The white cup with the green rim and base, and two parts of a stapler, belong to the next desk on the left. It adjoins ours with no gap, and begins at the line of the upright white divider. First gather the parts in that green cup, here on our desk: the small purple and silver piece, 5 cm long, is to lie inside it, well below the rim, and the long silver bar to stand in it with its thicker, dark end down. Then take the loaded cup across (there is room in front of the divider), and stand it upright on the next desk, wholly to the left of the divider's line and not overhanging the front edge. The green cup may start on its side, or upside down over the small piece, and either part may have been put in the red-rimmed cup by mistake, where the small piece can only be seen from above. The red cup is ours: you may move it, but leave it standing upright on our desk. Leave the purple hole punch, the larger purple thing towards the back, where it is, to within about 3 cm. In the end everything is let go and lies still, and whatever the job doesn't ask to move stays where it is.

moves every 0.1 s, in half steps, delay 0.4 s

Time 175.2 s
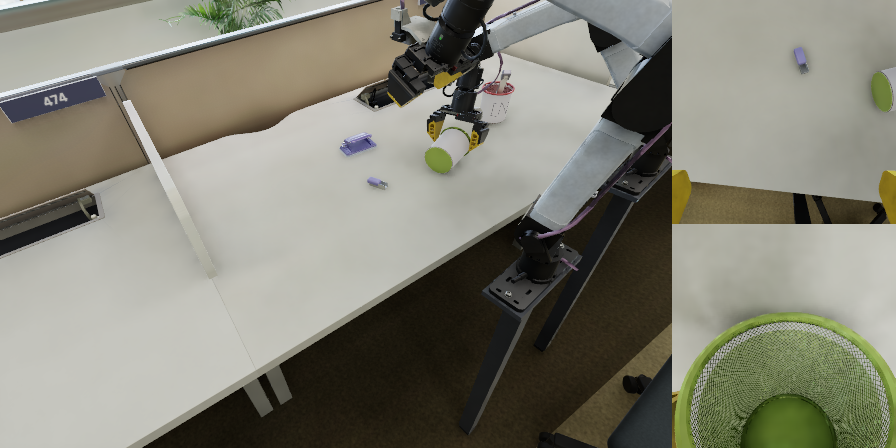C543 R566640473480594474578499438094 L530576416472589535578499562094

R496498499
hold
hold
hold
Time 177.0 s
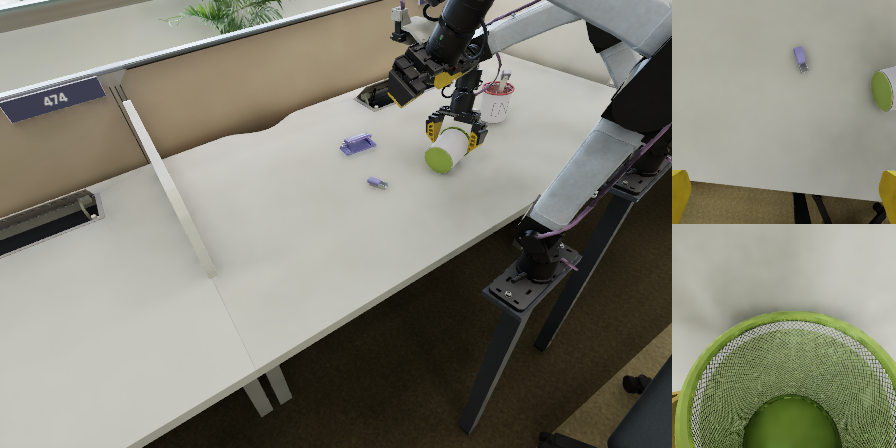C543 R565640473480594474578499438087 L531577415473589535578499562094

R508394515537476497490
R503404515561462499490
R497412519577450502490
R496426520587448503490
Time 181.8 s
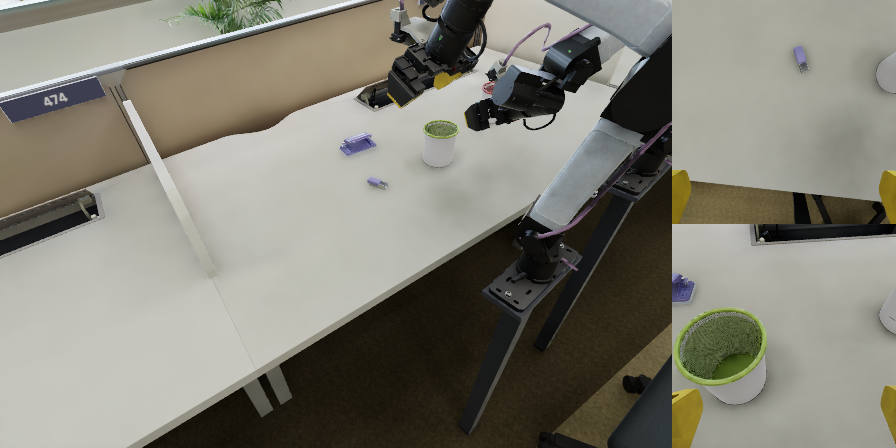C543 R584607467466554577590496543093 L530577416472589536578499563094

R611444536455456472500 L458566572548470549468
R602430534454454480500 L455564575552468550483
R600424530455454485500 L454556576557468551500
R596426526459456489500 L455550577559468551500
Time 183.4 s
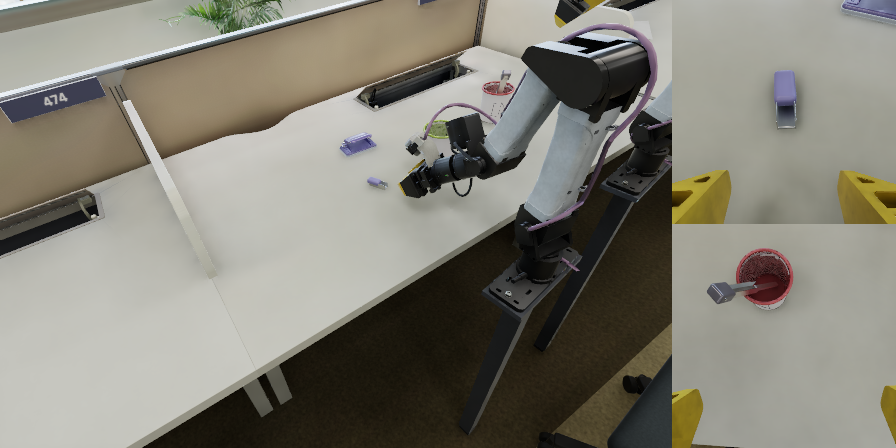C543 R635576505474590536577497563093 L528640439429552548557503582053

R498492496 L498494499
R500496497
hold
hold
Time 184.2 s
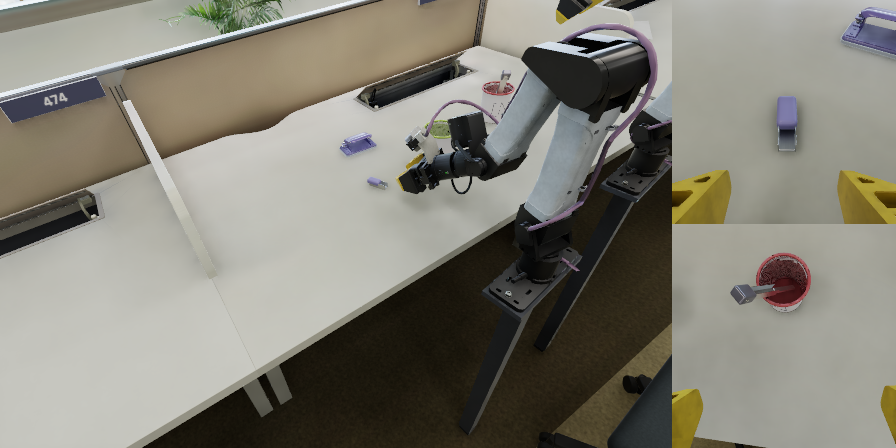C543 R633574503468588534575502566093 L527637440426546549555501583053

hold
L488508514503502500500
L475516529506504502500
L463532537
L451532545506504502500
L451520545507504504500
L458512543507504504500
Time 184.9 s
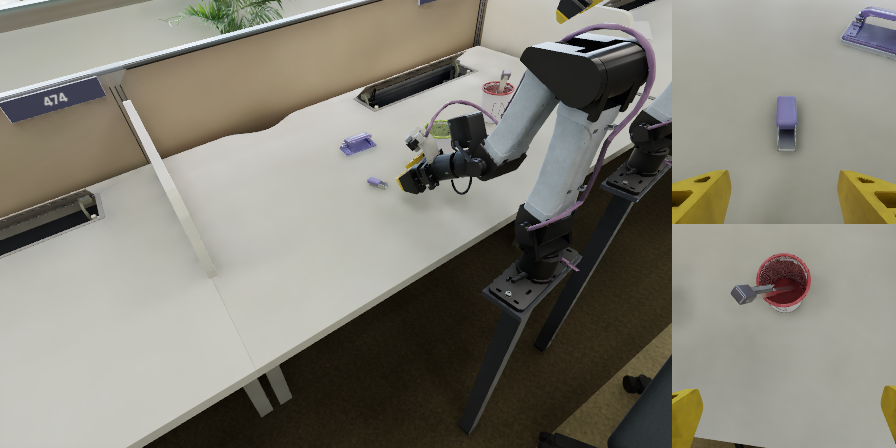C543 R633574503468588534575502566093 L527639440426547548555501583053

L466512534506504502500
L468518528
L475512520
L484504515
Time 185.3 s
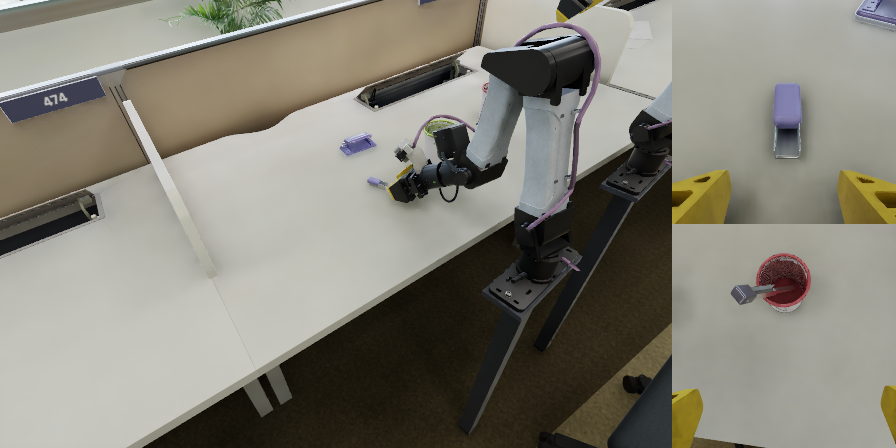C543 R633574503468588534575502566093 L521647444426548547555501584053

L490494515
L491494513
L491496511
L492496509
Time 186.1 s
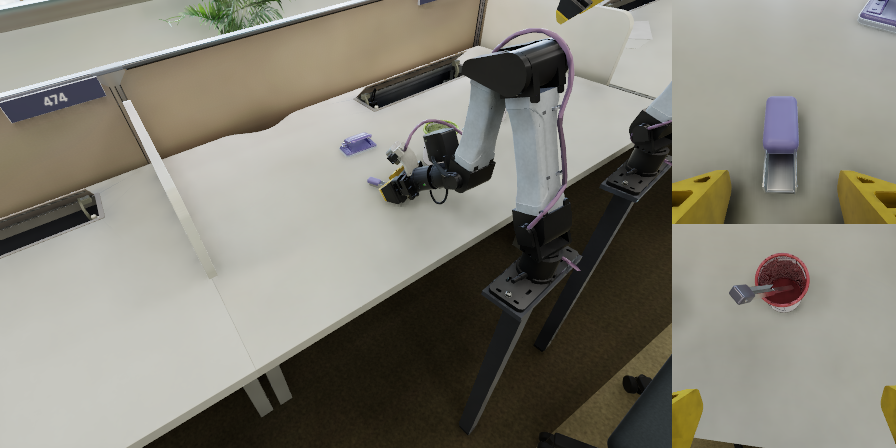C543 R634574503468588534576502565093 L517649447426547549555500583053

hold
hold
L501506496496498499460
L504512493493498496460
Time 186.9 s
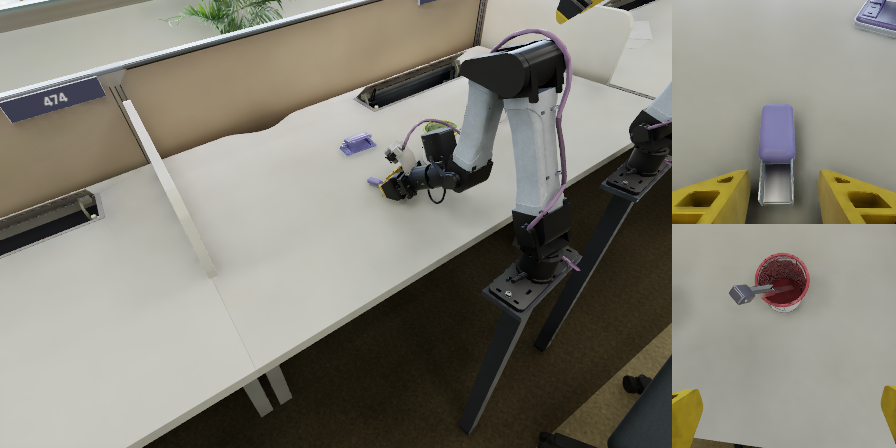C543 R634574503468588534576502565093 L516649448427547550556500583018

L564406489464494462490
L589408494455494451490
L616424496444494439490
L630436490436492433490
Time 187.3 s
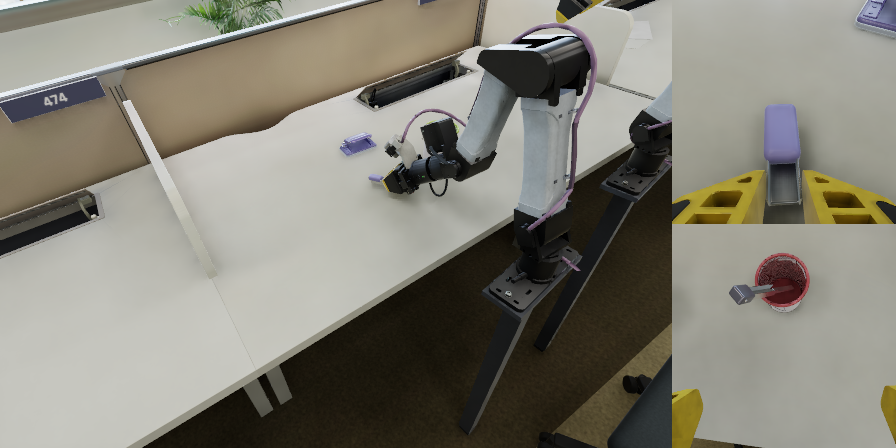C543 R634574503468588534576502565093 L518640447429554546556502583018

L643440496432492426490
L653442509431494423490
L651476513433496425490
L647504509433498427490
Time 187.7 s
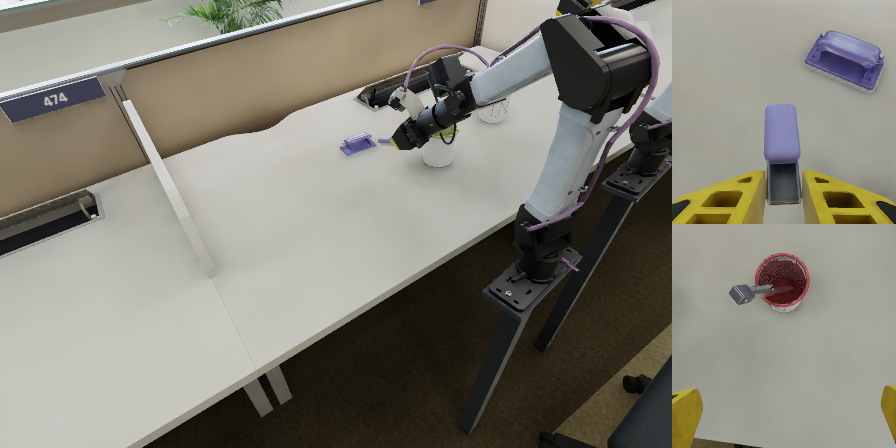C543 R634574503468588534576502565093 L528619457441569542558499582018

L618532498443498444490
L587540493456498460490
L555530473467496474490
L534512466478496486490
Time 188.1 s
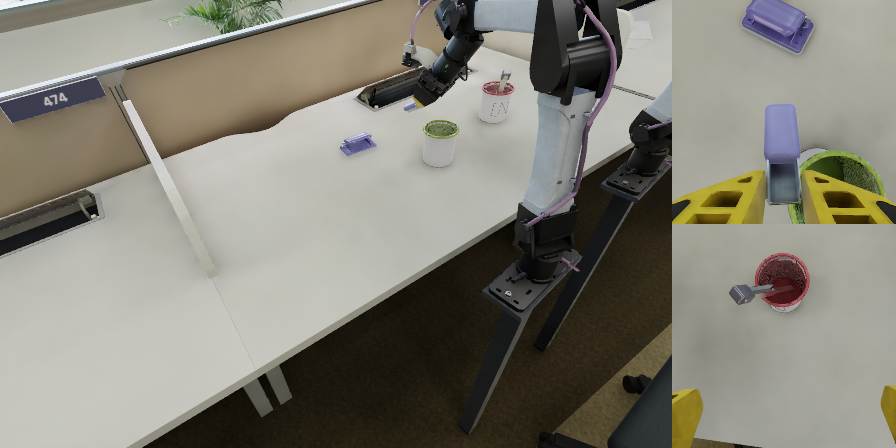C543 R634574503468588534576502565093 L546607474468590529560496580018

L523502464484496491490
L519498469487496494490
L515496473490496497490
L514496475491498498490
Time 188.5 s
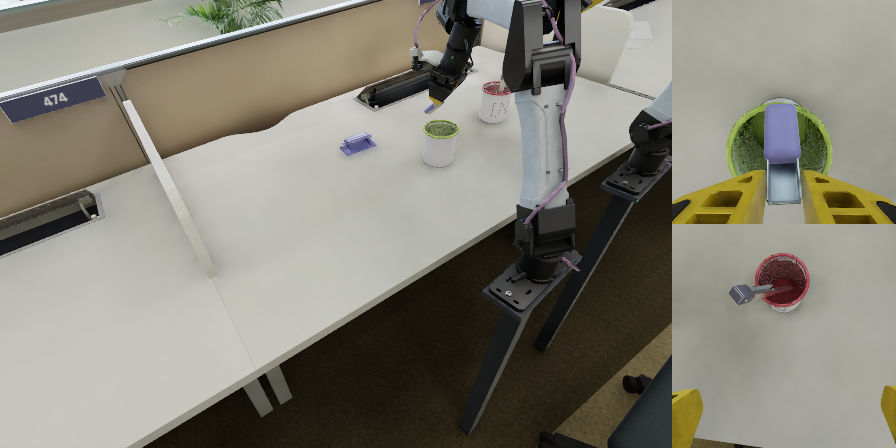C543 R634574503468588534576502565093 L555612477482597516560497580018

L513498479491498498490
L510498485493500499490
L506496490
L501496496
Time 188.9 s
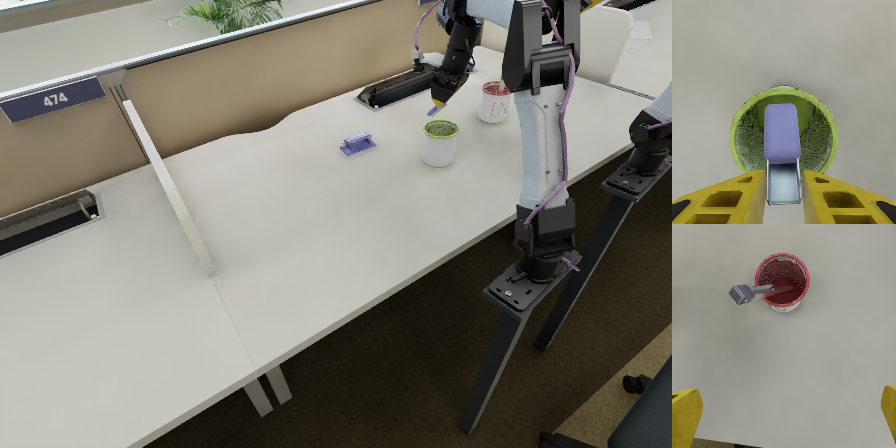C543 R634574503468588534576502565093 L556612475484598513559499581018

L497496500
L497496503
L497496503
hold
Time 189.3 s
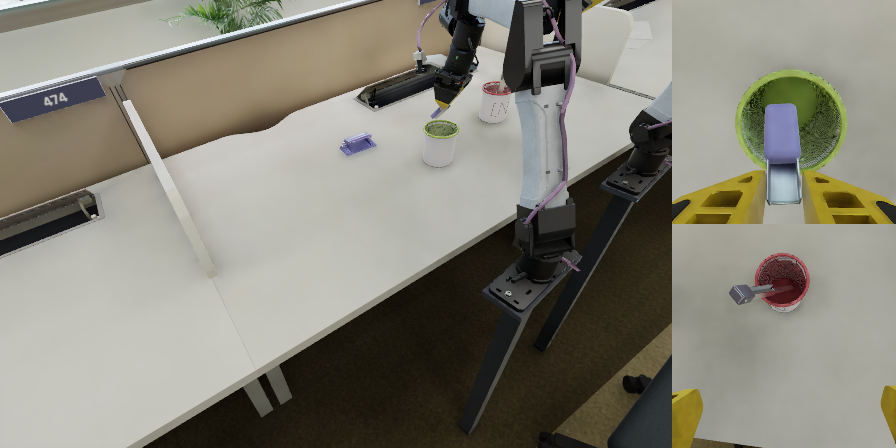C543 R634574503468588534576502565093 L557612473485598510559501581018

hold
hold
L495528512506500502490
L496554523509500502490
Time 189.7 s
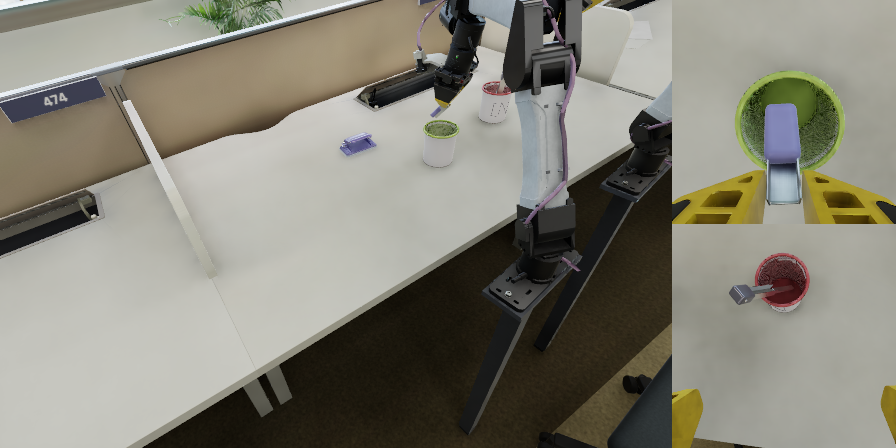C543 R634574503468588534576502565093 L557611473485598511559500581018

L496578520506500502490
L497580521509500502490
L498568514506500502490
L499558504503500503490
L500532506
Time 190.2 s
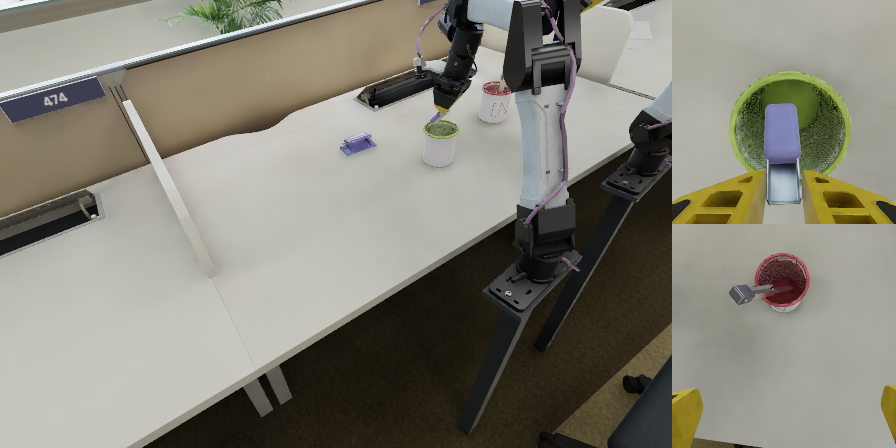C543 R634574503468588534576502565093 L557619473485598509559501581018

L500518506
L499508507
L499506504
L500506500
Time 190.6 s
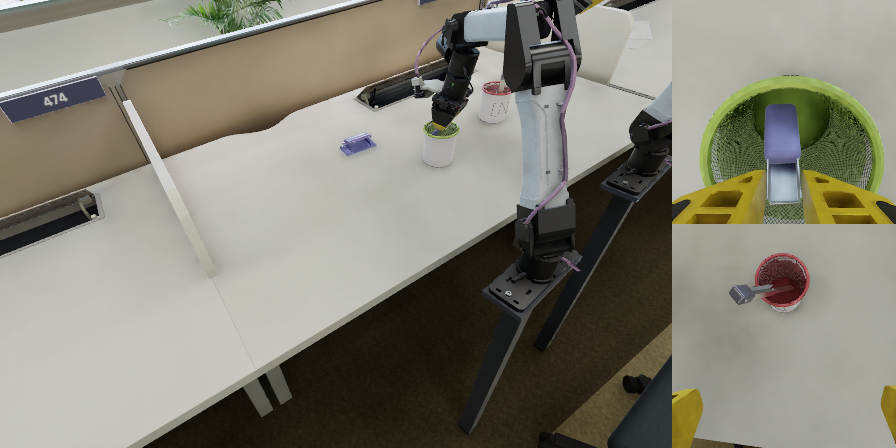C543 R634574503468588534576502565093 L557629473485599509559502581017

L498504499
hold
hold
hold
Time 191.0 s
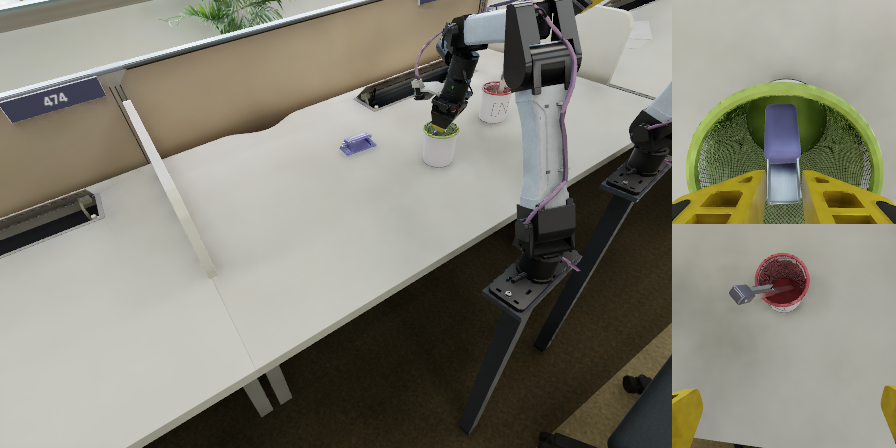C543 R634574503468588534576502565093 L557629474485598510559501581017

hold
hold
hold
R496496505504498501500 L502498494498500499514
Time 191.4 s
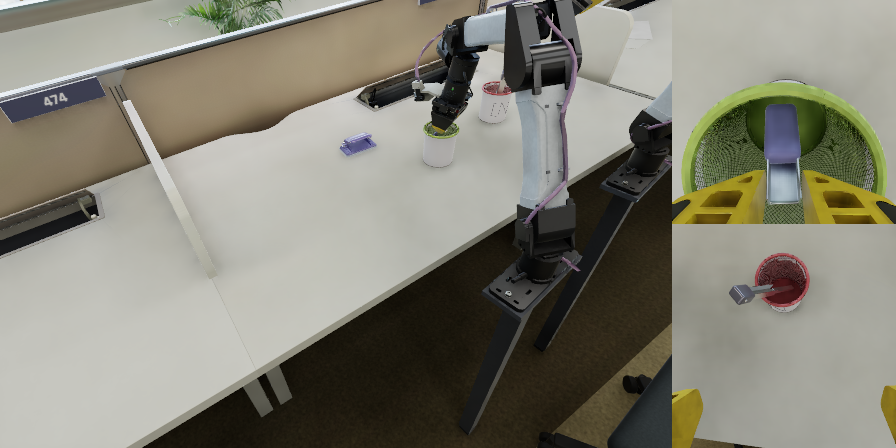C543 R634574503468588534576502565093 L557630474484598510559501581017

R492492509506496502500 L502500491497500497506
R482500519521482510500 L503474484494500498500
R474508525534470516500 L504448480491500498500
R466524524549454523492 L500412484496502499500
R461520527563442530492 L498388493
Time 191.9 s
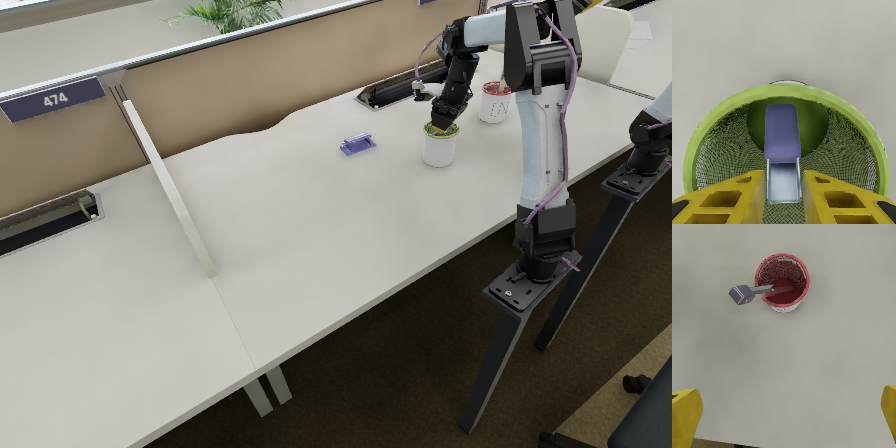C543 R633574503468588535576502565093 L557630474484598510559501581026

R457522529572434535469 L485390469505510504509
R451520529580428536473 L472398440506516505509
R448520530584426537487 L461416398504522508517
R451518527587424537500 L445422382504522511512
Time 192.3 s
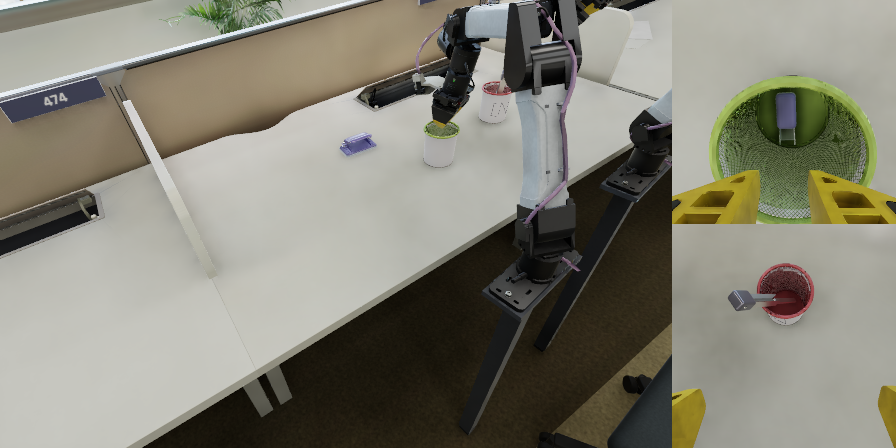C543 R632583504457581540566498575086 L557620474484598511559501581024

R454516524588424535500 L442430377504524511519
R458512519591424535500 L445434382504526511513
R460516513585430533500 L451438385505530510519
R467524508576436531500 L455442386505532507513
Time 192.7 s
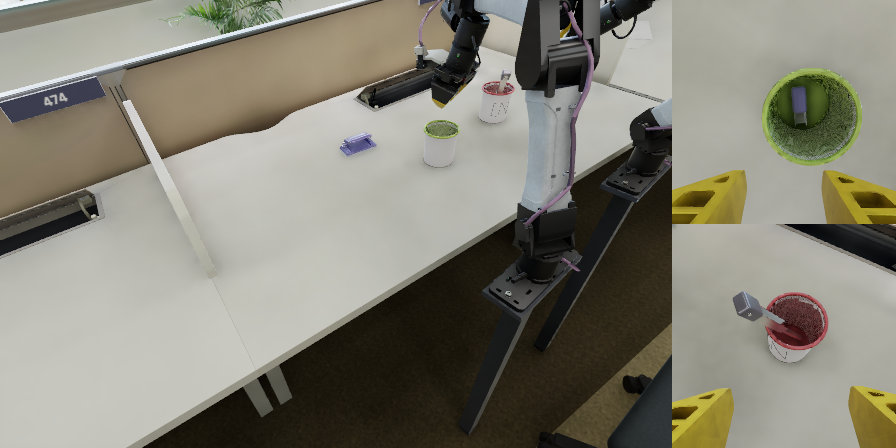C543 R630597507434561544545485588060 L553604462481597517564499577043

R475526505556450524500 L460442387506534505518
R483526504540462518500 L463442392506534505512
R487502500531474513500 L468446402506534505517
R490488497523482509500 L470450409507532504511
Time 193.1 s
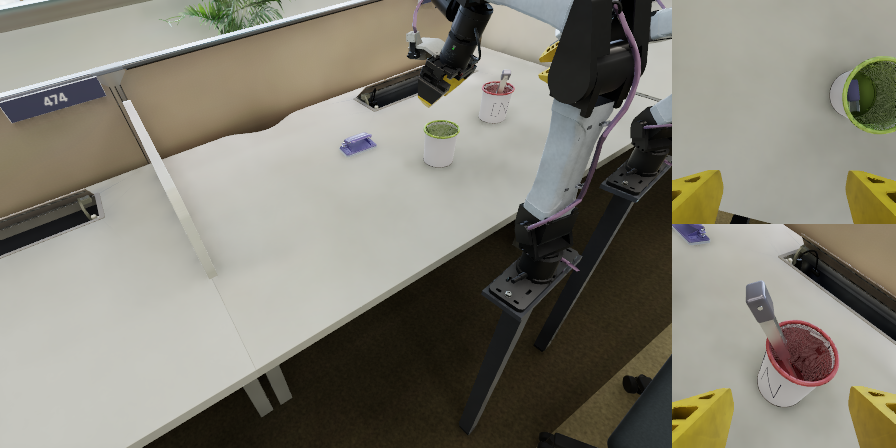C543 R626610509415537536524465591060 L543592442475594524569500572067

R492480494519486506500 L474456428506524502511
R494486495512490505500 L474458447509516502506
R495492493507492504500 L490468478509516502500
R497494495506492502500 L500482497508514499500
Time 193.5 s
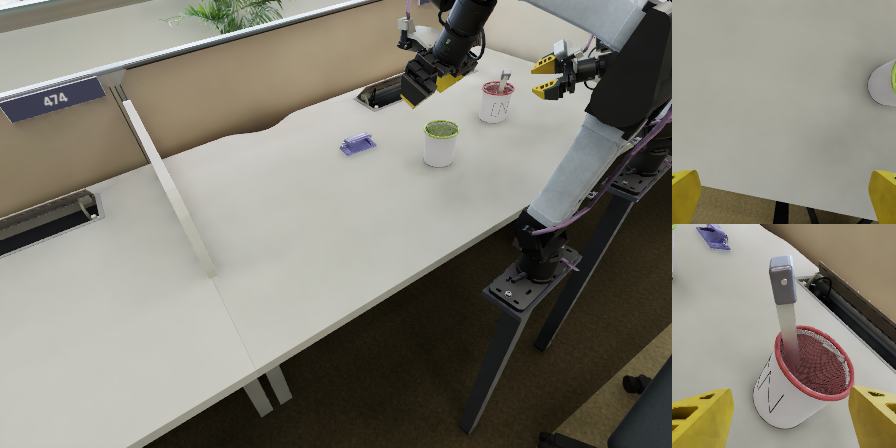C543 R625615510409527530515456588060 L534582422472591529574501567089

R497498495503494503500 L508488509507514498500
L505490512507510498500
L504490511507508498500
L501488511507508498500
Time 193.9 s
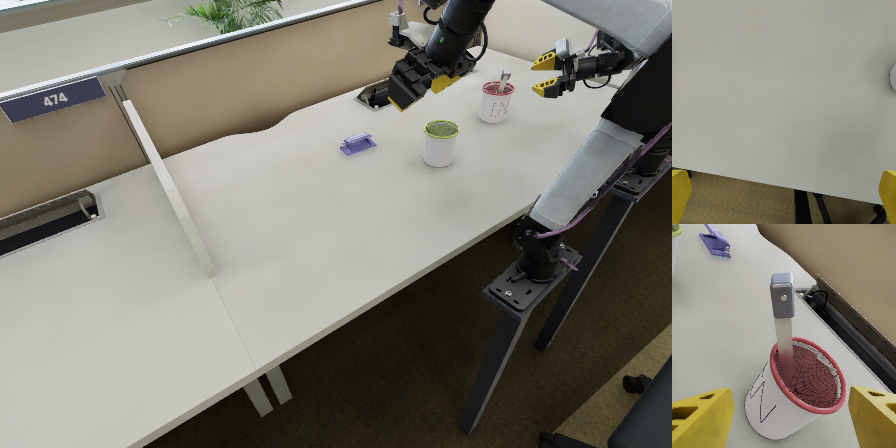C543 R624613510407525528513451586060 L530578414471590531576502566094

L501490508506506500500
L499494507
L499502504
L497504503
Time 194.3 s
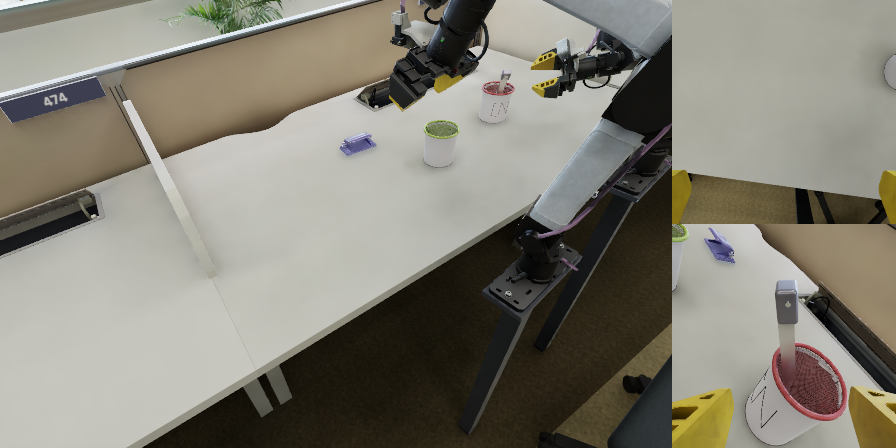C543 R624613510407524527512451586060 L531577415472590533578501563094

L496504502
L497502500
hold
hold
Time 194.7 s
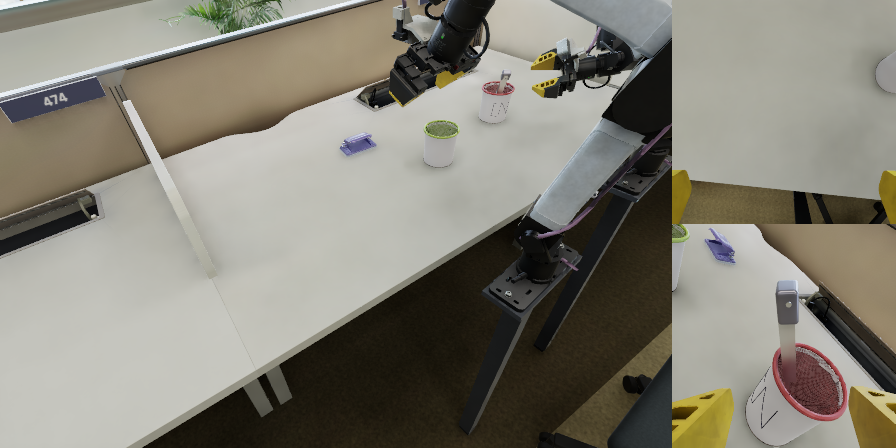C543 R624613510407524527512451586060 L531576415473589535579500562094

hold
hold
R481502513498506499500
R461504527498510499500
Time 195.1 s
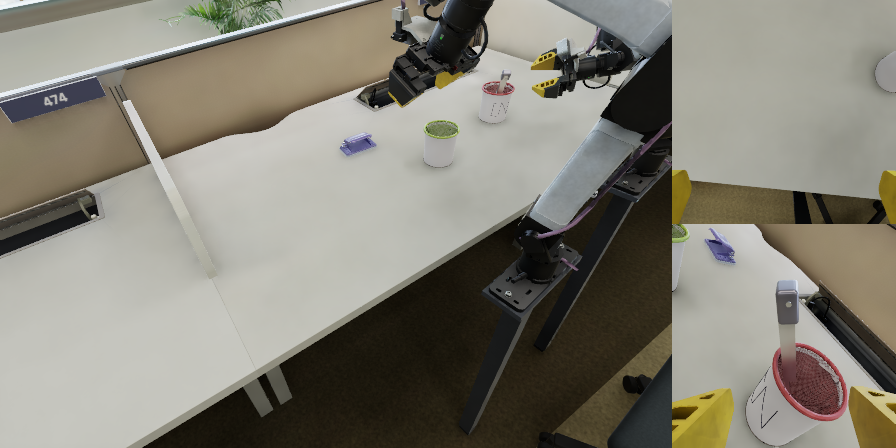C543 R624613510407524527512451586060 L531577416473590535579499562094

R437510533498510499500
R425510533498508499500
R432506534500508500500
R440496536504508501500
R449490535506508502500
R453490528506504502500
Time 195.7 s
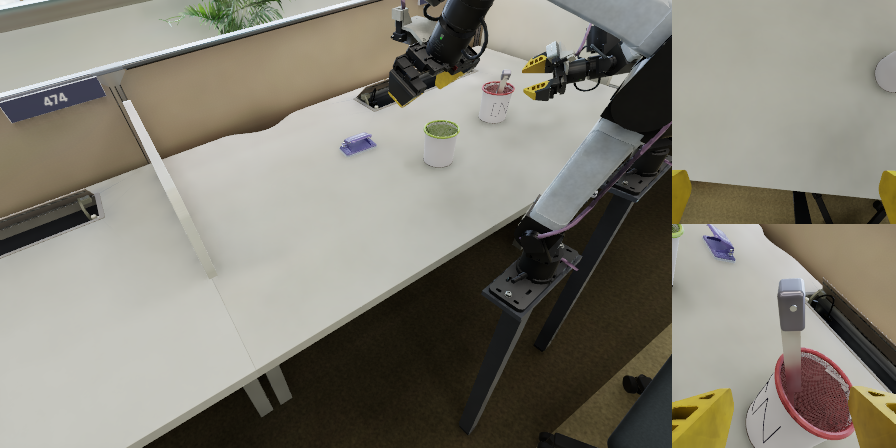C543 R616617511407526525511454588060 L531576416473590535579499562094

R468488522504504501500
R480484520504504501500
R490482518505506504500
R490482515503504503500
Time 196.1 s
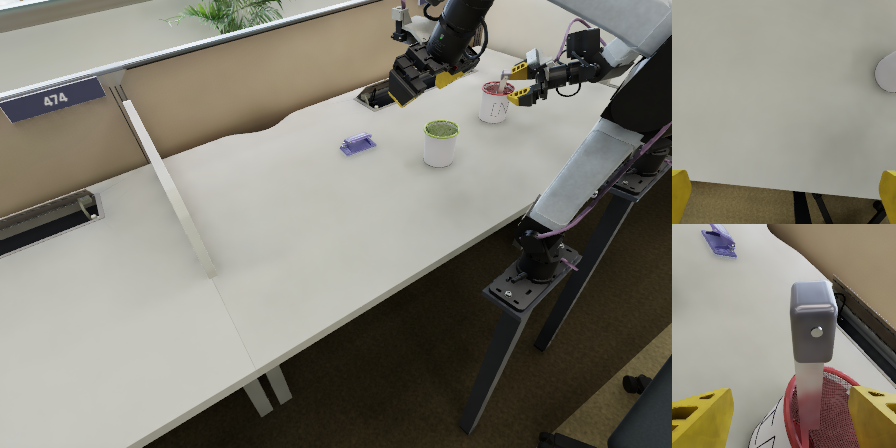C543 R608620513407528525510455588060 L531576416473590535579499562094

R490484512
R491486511
R492490509
R495494506
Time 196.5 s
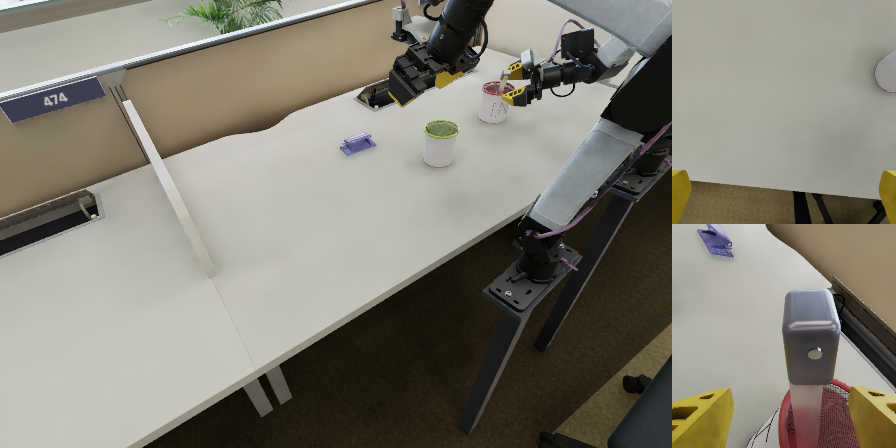C543 R606620514407527526511454588060 L531576416473590535579499562094

R497496503
hold
hold
hold
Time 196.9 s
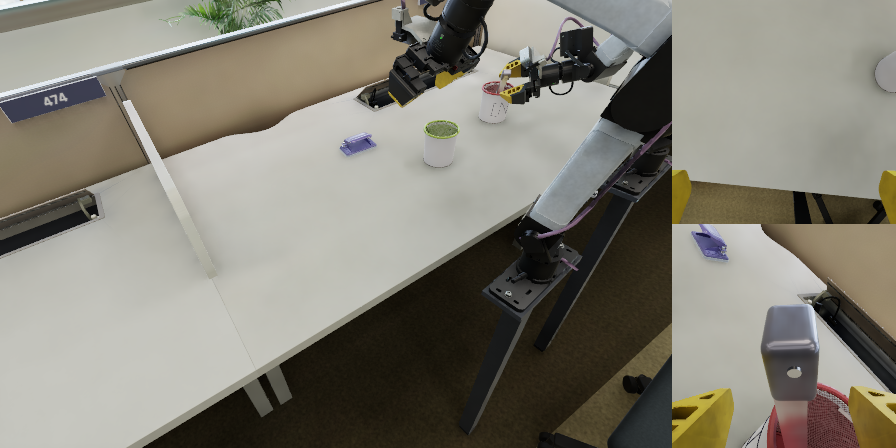C543 R605618515407527527512453588060 L531576416473590535579499562094

hold
R501504498498500499460
R501510496496500499460
R503488490493500496460
R503466484488500495478
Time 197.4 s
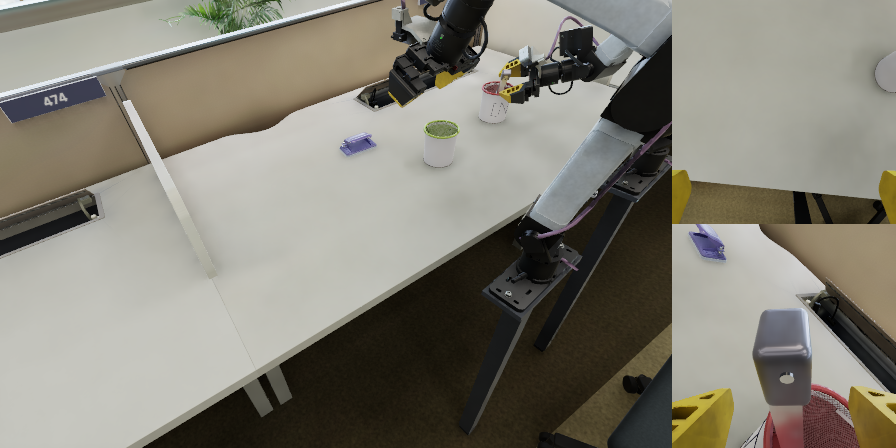C543 R605618516408527527513453588060 L531576416473590535579499562094

R504442477488500495487
R504422474490500497487
R504412477493500496487
R504412480490500497490
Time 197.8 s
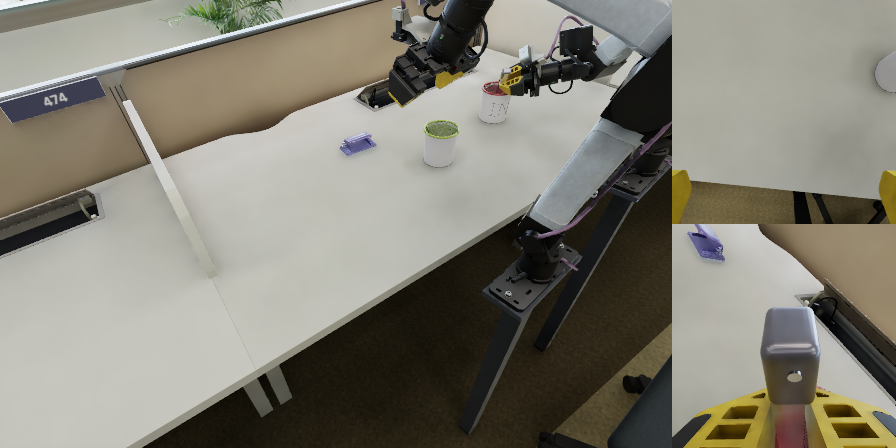C543 R605617515408528527512455588014 L531576416473590535579499562094

R507412480490500494490
R507412480488500492490
R508422462491496479490
R510434448493492468490
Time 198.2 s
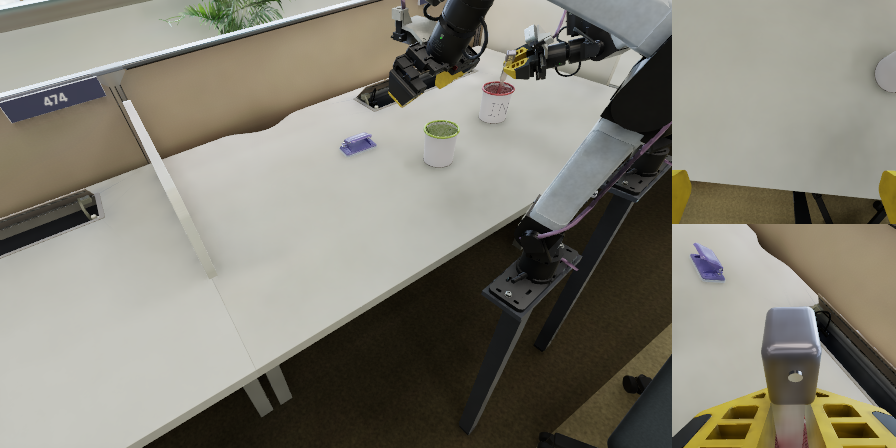C543 R605601513408527527512454588014 L531576416473590535579499562094

R510478414501482446490
R512520390508472428490
R511564378513464417490
R516584385520460412490
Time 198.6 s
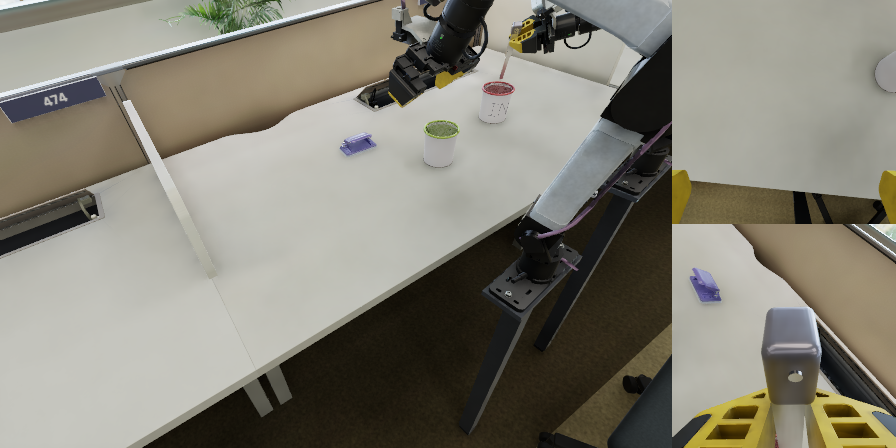C543 R604584511409532526509454588014 L531576416473590535579499562094

R522594398526456414490
R524596407532452417490
R522598416535450419490
R519596422539446420490
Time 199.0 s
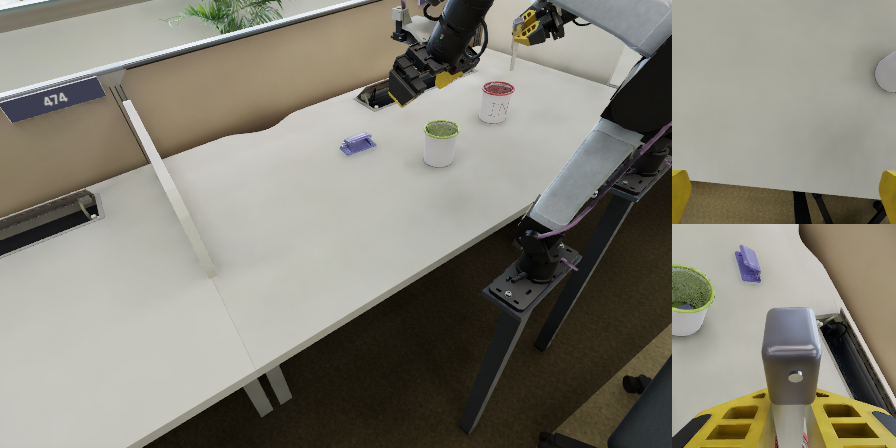C543 R601584495420558515479449583014 L531576416473590535579499562094

R517592428542442426490
R516590435545440428490
R513594438547438432490
R511600441549436434490
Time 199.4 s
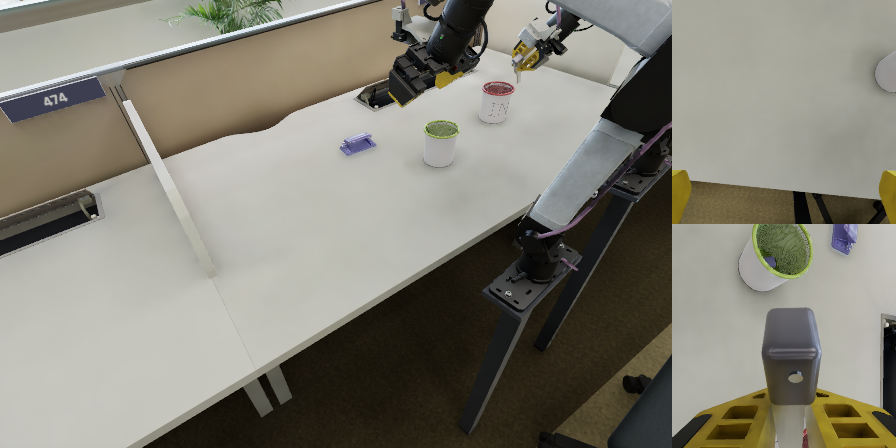C543 R599598479444583506438454564014 L531576416473590535579499562094

R512614442546436437490
R517626443545434438490
R518620457537446447490
R513602469529456459490
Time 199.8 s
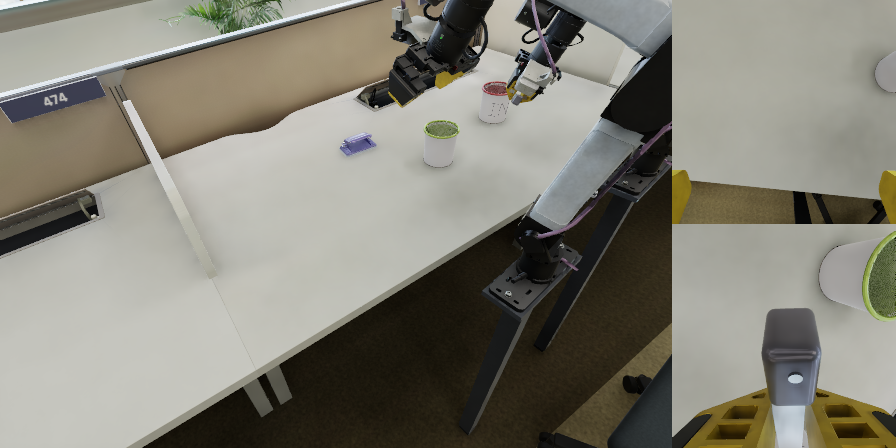C543 R595611465470595511409468528014 L531576416473590535579499562094

R513580488519472474490
R514568496514480483490
R517564501509488489490
R517566504506490490490
